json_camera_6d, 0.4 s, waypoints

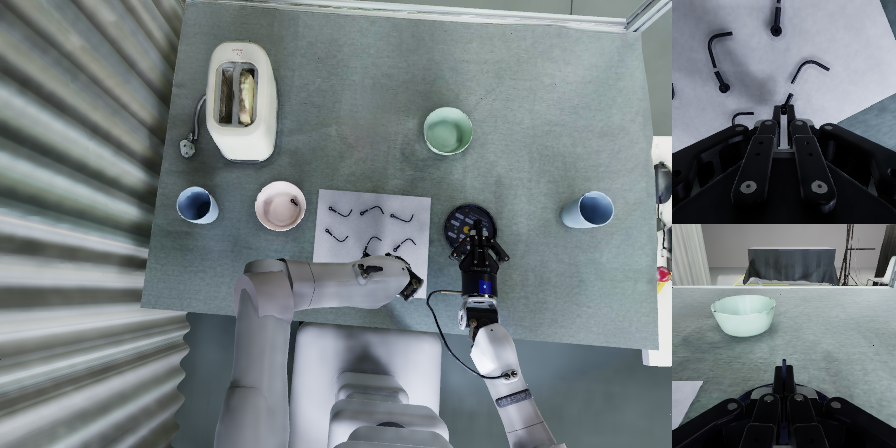R 319 3 1000, 8 -95 32, 100 8 -2, 4. L 101 118 1013, -6 12 99, 78 63 -3, 8. Camera 1049, 0 -15 -99
{"right": {"position": [0.319, 0.003, 1.000], "rotation": [0.010, -0.318, -0.948, 0.997, 0.078, -0.015], "gripper": 0.004}, "left": {"position": [0.101, 0.118, 1.013], "rotation": [0.625, -0.770, 0.126, 0.778, 0.627, -0.028], "gripper": 0.008}}

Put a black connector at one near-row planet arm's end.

{"right": {"position": [0.319, 0.003, 0.999], "rotation": [0.009, -0.315, -0.949, 0.997, 0.078, -0.017], "gripper": 0.000}, "left": {"position": [0.101, 0.119, 1.022], "rotation": [0.624, -0.771, 0.126, 0.780, 0.626, -0.030], "gripper": 0.005}}
